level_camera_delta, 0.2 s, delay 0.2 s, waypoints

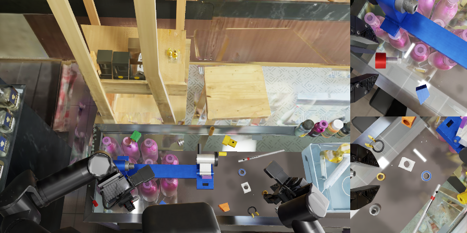R 398 1265 206, -13 98 15, 73 0 69, 37. L -165 1257 181, 0 100 0, 53 0 -85, 61. Camera 1342, 2 92 39, 100 -2 0

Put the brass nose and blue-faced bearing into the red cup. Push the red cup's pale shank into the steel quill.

R492542510500499499499 L495550495495501507499
